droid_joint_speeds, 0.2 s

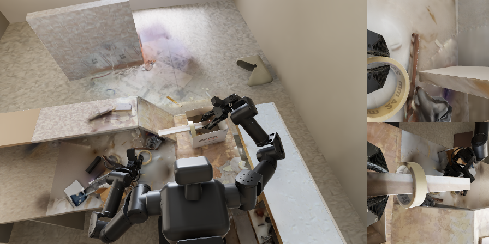R joints -59 -45 31 -110 -14 51 94, 447 -115 339, -8 70 -71, 99 11 0, 38. L joints 22 43 9 -126 61 48 27, 423 338 24, 71 0 -70, 0 -100 0, 15. Camera -184 34 1356, 55 -3 -84, -9 -100 -3

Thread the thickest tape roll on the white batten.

[0.00, 0.00, 0.00, 0.00, 0.00, 0.00, 0.00, 1.00, 0.02, 0.00, 0.05, -0.04, 0.03, 0.04, 0.02, 1.00]
